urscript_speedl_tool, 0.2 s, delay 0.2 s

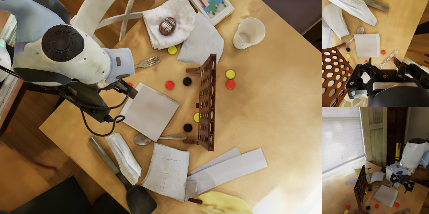R -125 768 96, 14 99 -10, -83 17 53, 82. Camera 921, 0 100 4, 100 0 0

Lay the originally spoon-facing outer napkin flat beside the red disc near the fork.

speedl(in_tool([0.001, -0.002, 0.004, 0.02, 0.00, -0.01]), a=5)
rq_move(0)
